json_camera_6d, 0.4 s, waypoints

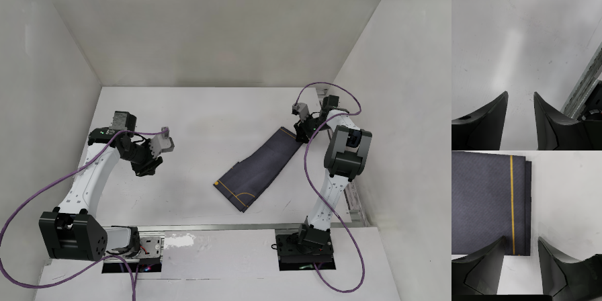R 337 -67 1113, -47 9 88, 64 -65 41, 41. L -257 59 856, 43 28 86, 39 80 -45, 32. Camera 955, 3 -49 -87
{"right": {"position": [0.337, -0.067, 1.113], "rotation": [-0.609, -0.755, -0.245, 0.639, -0.649, 0.412], "gripper": 0.041}, "left": {"position": [-0.257, 0.059, 0.856], "rotation": [0.815, -0.530, -0.234, 0.390, 0.801, -0.455], "gripper": 0.032}}

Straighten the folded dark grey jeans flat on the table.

{"right": {"position": [0.338, -0.067, 1.114], "rotation": [-0.615, -0.751, -0.241, 0.637, -0.653, 0.410], "gripper": 0.000}, "left": {"position": [-0.257, 0.059, 0.856], "rotation": [0.815, -0.529, -0.235, 0.389, 0.802, -0.454], "gripper": 0.032}}
